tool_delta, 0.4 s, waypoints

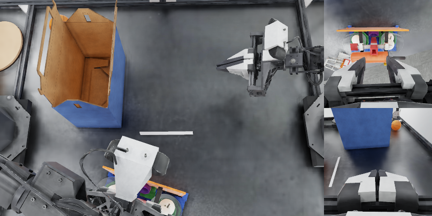R 132 661 317, -91 40 12, 14 0 99, 0. L -66 565 -12, 5 99 13, 96 -1 -29, 44. Camera 781, -2 95 30, 100 2 0

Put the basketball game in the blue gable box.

R500500500500500500500 L498497504501500500501
